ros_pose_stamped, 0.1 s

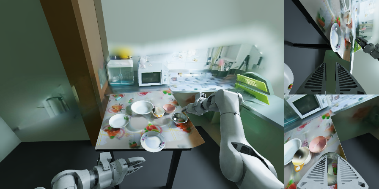R 743 -294 110, 67 15 -73, -12 -94 -31, 29. L 378 39 67, 50 -72 -49, 28 -40 87, 29. Base. Camera 48 25 674, 86 1 -51, 1 -100 -1
right_pose: {position: {x: 0.7435, y: -0.2935, z: 0.1104}, orientation: {x: -0.922, y: 0.112, z: -0.349, w: 0.124}}
right_gripper: {position: 0.0292}
left_pose: {position: {x: 0.3778, y: 0.0395, z: 0.0675}, orientation: {x: 0.822, y: 0.260, z: 0.151, w: 0.484}}
left_gripper: {position: 0.0293}
base: {forward: 0.0000, left: 0.0000, turn_left: 0.000}

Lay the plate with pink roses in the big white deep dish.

right_pose: {position: {x: 0.7433, y: -0.2935, z: 0.1101}, orientation: {x: -0.922, y: 0.112, z: -0.349, w: 0.124}}
right_gripper: {position: 0.0299}
left_pose: {position: {x: 0.3778, y: 0.0395, z: 0.0674}, orientation: {x: 0.822, y: 0.260, z: 0.151, w: 0.484}}
left_gripper: {position: 0.0289}
base: {forward: 0.0096, left: 0.0013, turn_left: 0.000}
